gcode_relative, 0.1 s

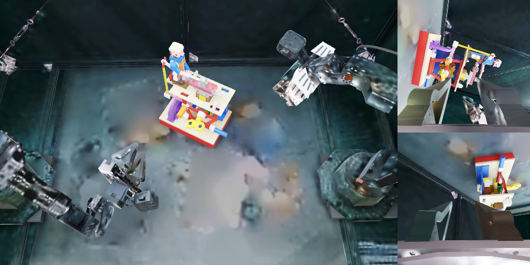R 193 -236 231, 40 48 -78, -78 62 -2, 37. L 47 117 149, 88 -47 0, 15 27 95, 40. Camera -313 -21 961, 45 -1 -89, -1 -100 1

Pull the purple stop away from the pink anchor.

T2 G91 G1 X5.1 Y-4.4 Z-2.8 A-3.9 B1.8 C-0.3 S40.0
